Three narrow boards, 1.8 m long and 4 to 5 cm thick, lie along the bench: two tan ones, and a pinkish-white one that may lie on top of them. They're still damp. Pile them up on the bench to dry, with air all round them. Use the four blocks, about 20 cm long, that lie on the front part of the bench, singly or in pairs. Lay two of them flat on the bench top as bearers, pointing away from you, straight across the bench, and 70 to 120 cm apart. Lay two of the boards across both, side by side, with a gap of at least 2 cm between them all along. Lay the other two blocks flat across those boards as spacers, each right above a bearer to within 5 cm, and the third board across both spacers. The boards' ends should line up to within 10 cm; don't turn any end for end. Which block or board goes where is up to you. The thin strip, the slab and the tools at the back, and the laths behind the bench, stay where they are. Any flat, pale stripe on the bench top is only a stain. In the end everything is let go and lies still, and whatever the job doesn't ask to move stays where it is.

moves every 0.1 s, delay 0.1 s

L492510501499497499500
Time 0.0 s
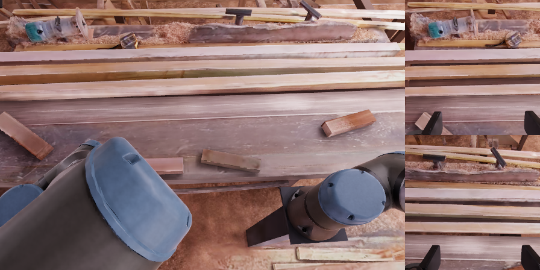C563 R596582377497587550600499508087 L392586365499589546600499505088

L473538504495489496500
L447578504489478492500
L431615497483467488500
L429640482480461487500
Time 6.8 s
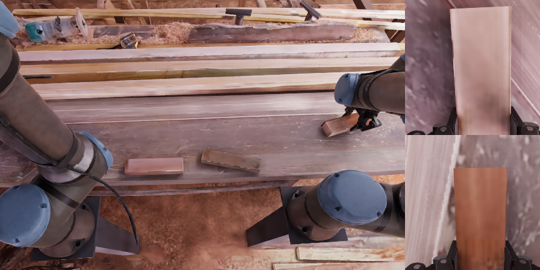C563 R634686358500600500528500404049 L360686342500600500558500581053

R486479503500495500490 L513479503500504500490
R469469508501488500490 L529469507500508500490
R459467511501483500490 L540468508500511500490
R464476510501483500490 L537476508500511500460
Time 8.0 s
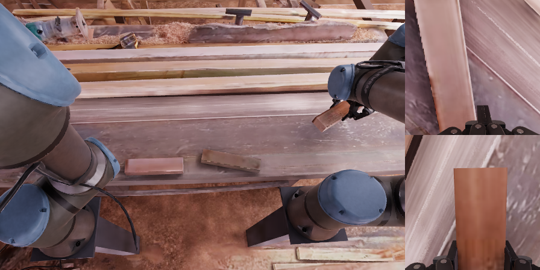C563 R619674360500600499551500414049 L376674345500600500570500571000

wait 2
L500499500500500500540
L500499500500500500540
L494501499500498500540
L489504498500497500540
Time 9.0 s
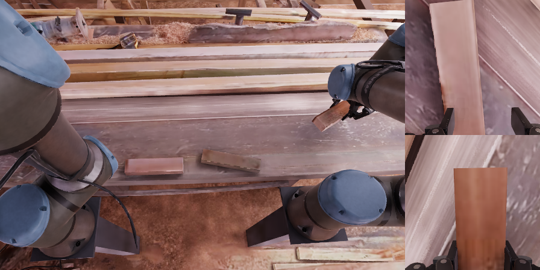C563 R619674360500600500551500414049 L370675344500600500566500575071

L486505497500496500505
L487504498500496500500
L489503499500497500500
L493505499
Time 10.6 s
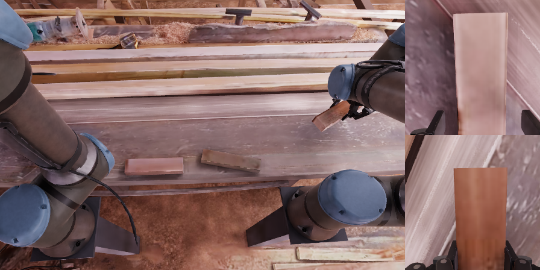C563 R619674360500600500551500414049 L363683343500600500561500579083

L501504499
L501504499
L501503500
L501503500
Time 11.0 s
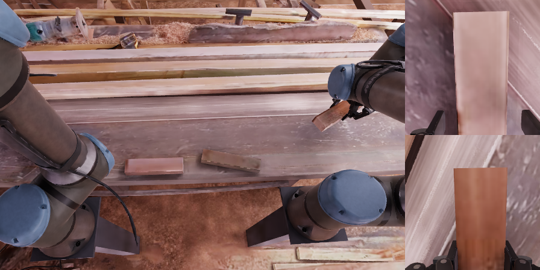C563 R619674360500600500551500414049 L363684343500600500561500579083

L501504500
L501504499
L501504499
L501503499
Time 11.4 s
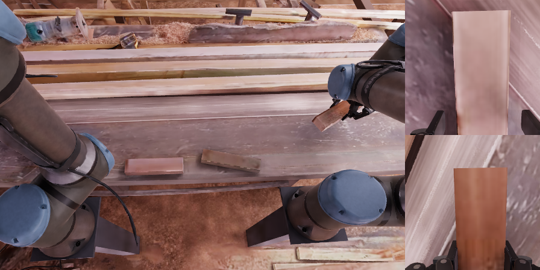C563 R619674360500600500551500414049 L363685343500600500561500579083

L501503500
L501503499
L501502499
hold
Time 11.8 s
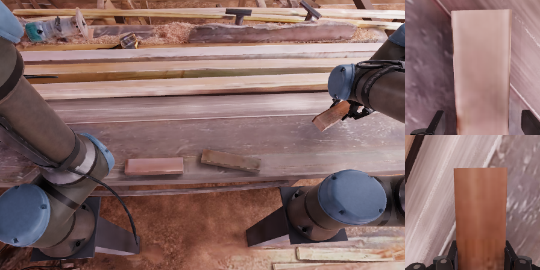C563 R619674360500600500551500414049 L363686343500600500561500579083

hold
hold
L501500500500500500460
L501500500500500500460
L500500500500500500460
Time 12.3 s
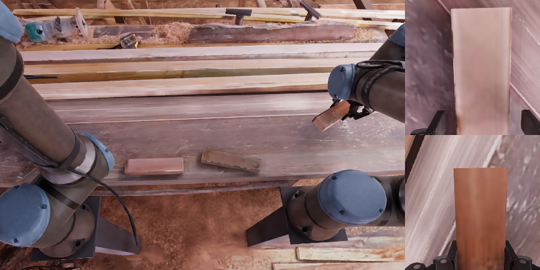C563 R619674360500600500551500414049 L363686343500600500561500579066

L500500500500500500460
L500500500500500500460
L500500500500500500460
R500500500500499500490 L501495500500500500460
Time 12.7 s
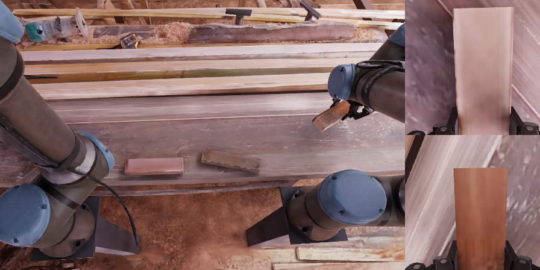C563 R619674360500600500551500414049 L363686343500600500561500579053

R499501500500498500490 L503489501500501500490
R498502501500493500490 L508489502500505500490
R497503501500489500490 L512493504500509500490
R497505500500486500490 L515498504500511500490
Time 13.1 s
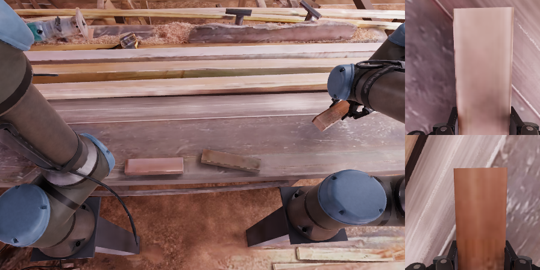C563 R618674361500600500557500417049 L366683343500600500565500576053

R496505500500486500490 L516499503500511500490
R496505500500486500490 L516500503500511501490
R496505500500485500490 L516500503500512500490
R497505500499485500490 L515500503500512500490
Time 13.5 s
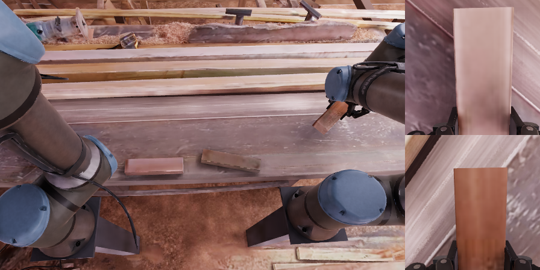C563 R617675361500600501570501429049 L372683344500600500575500566053

R496505500499485500490 L515499503500511500490
R496505500499486500490 L516500503500511500490
R496505500500486500490 L516499503500511500490
R497505500500486500490 L516500503500512500490
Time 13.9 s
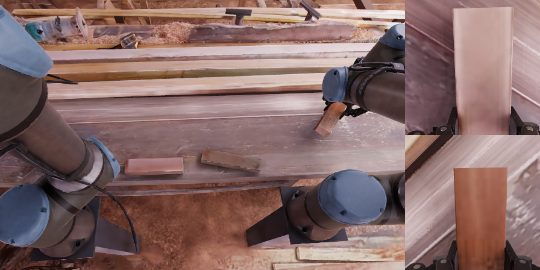C563 R616677362500600500582500442049 L377683345501600499583500555053

R497505500500486500490 L516499503500511501490
R497505500500486500490 L516500503500511500490
R496505499500486499490 L516499504500511500490
R496505500500485499490 L516500504500511500490
